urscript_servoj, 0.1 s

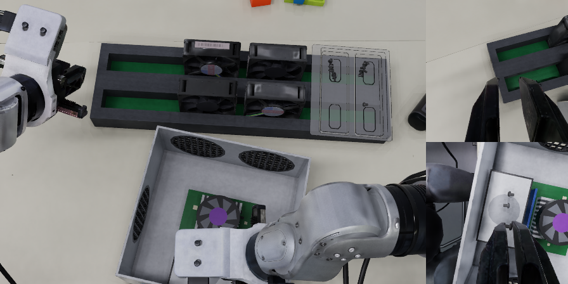R joints -80 -36 60 -31 97 76 -18, 165 31 89, -2 44 -90, 100 4 0, 6. L joints -56 66 -18 5 -76 70 4, 385 219 154, 69 -23 -69, -31 -95 1, 17. Camera 89 35 721, 34 1 -94, 4 -100 0
servoj([-1.3885, -0.6212, 1.0509, -0.5439, 1.6981, 1.3238, -0.3197]) # right
rq_move(236) # right
servoj([-0.9763, 1.1574, -0.3089, 0.0862, -1.3240, 1.2177, 0.0667]) # left
rq_move(202) # left

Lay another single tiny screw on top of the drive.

servoj([-1.3888, -0.5973, 1.1409, -0.5201, 1.6341, 1.2746, -0.3003]) # right
rq_move(255) # right
rq_move(200) # left
